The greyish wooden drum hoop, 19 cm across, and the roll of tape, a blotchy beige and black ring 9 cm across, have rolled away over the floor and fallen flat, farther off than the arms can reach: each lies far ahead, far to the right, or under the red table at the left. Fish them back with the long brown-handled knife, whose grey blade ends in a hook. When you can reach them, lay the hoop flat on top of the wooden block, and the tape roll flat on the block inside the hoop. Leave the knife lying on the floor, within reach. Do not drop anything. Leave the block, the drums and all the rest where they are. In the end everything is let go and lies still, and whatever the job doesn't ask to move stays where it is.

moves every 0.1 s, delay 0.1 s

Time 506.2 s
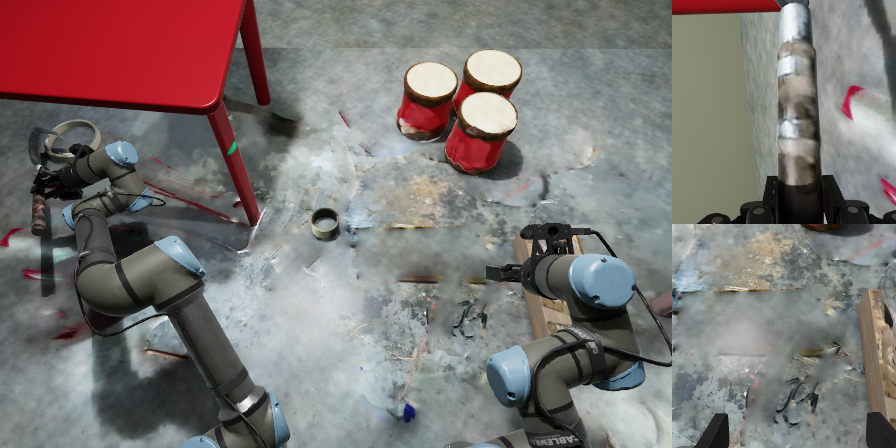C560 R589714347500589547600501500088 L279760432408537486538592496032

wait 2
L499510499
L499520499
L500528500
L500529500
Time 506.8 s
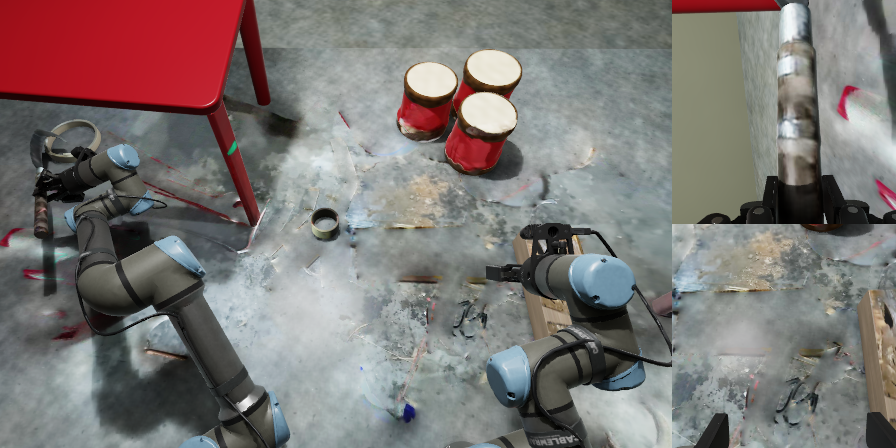C560 R589714347500589547600501500088 L279765431408537485538592496032

L503525494
L506520489
L511509481
L512497477499500499490
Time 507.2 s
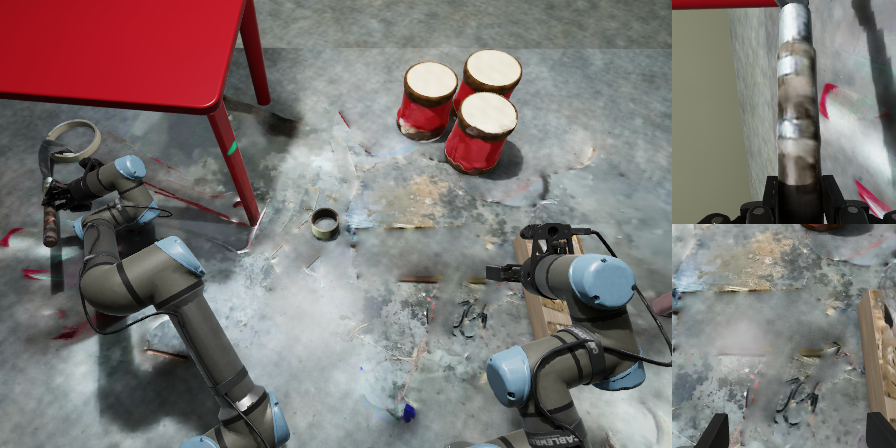C560 R589714347500589547600501500088 L280774429408537485538592496032

L519492472499499499490
L524492471499498499490
L535491467499496500490
L542490466498495499490
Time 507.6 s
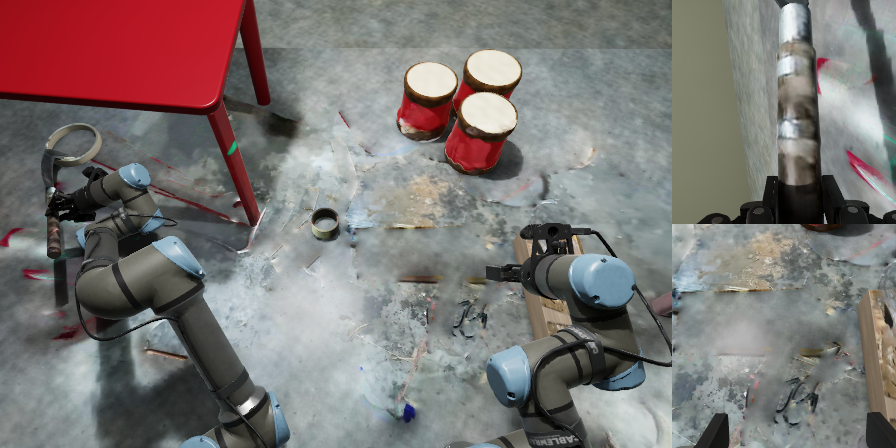C560 R589714347500589547600501500088 L287773419409538483540592495032

L547489464498494499490
L548489465498493499490
L548490465498493499490
L548490465498494499490
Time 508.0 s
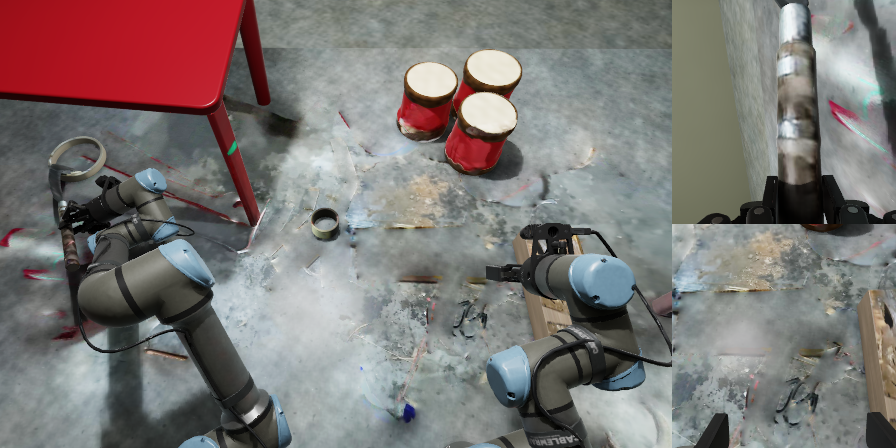C560 R589714347500589547600501500088 L304770405411539475541591496032

L549490466498494499490
L550490467498494499490
L550490468498494499490
L550490468499495498490
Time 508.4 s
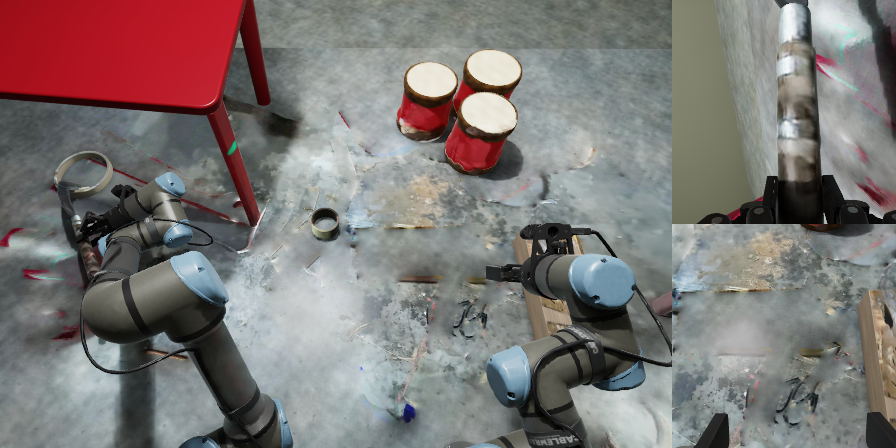C560 R589714347500589547600501500088 L321767393414539466543590496032

L551490469499494498490
L552491470498494498490
L551491471498494499490
L552491471498495499490
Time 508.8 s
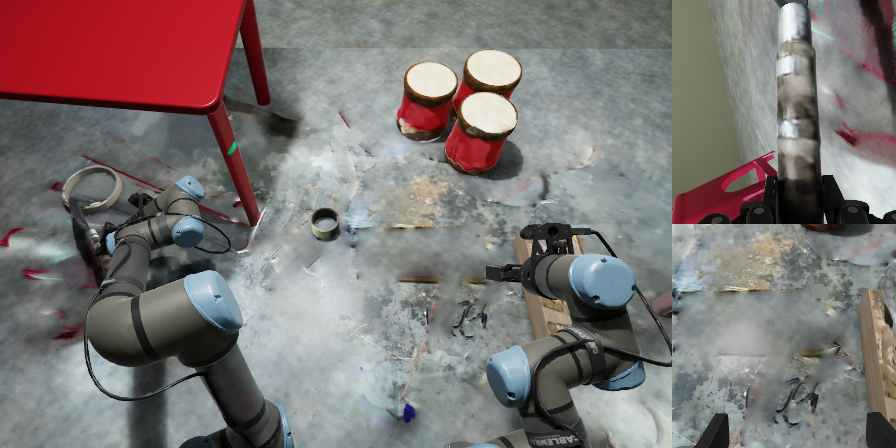C560 R589714347500589547600501500088 L340764381418540459545589497032

L552491471499495498490
L553492471498495498490
L553492472498495498490
L554492473498495499490
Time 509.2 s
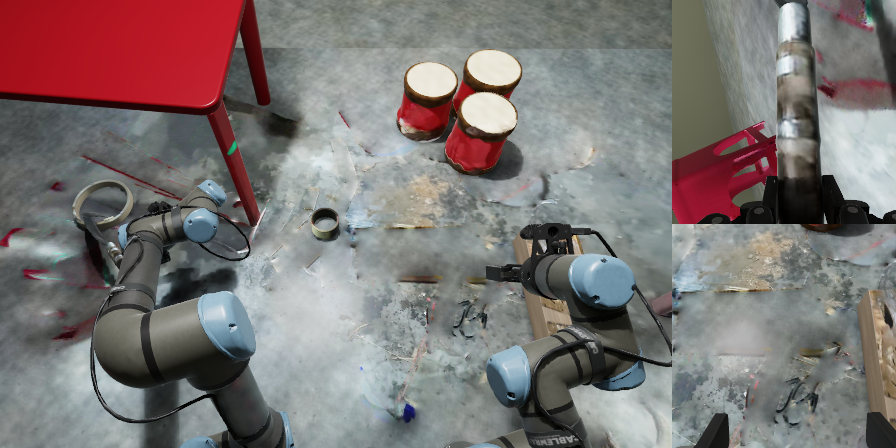C560 R589714347500589547600501500088 L358761370422541453547588498032

L553490475499495498490
L554491474499495498490
L554491475499495498490
L554491475498495498490
